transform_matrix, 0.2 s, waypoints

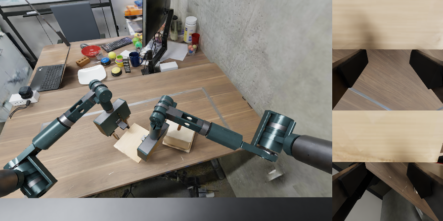R 405 62 114, 9 13 -99, 84 -54 0, 68. L 496 212 117, -9 -13 -99, -84 54 1, 67. Base. Camera 106 -1 791, 61 0 -79, 0 -100 0
right matrix: 0.533 0.842 0.087 0.405 0.831 -0.540 0.133 0.062 0.159 0.001 -0.987 0.114; gripper: 0.068
left matrix: -0.531 -0.842 -0.095 0.496 -0.832 0.539 -0.128 0.212 0.159 0.011 -0.987 0.117; gripper: 0.067
base: 0.000 0.000 0.000

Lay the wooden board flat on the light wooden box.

right matrix: 0.534 0.841 0.087 0.406 0.831 -0.541 0.133 0.060 0.159 0.001 -0.987 0.122; gripper: 0.069
left matrix: -0.532 -0.842 -0.095 0.497 -0.832 0.540 -0.130 0.209 0.160 0.010 -0.987 0.125
